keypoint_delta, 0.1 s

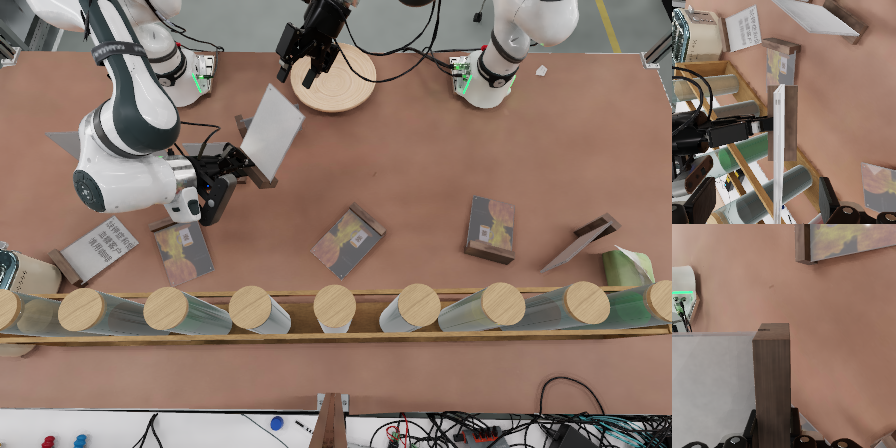R -211 757 426, 50 71 50, -50 71 -50, 24. L -88 608 544, -49 70 -51, 59 70 40, 76. Camera 1046, 0 94 35, 100 0 0

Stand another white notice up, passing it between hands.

R500499500488516489511483513 L500500500498497499503503502
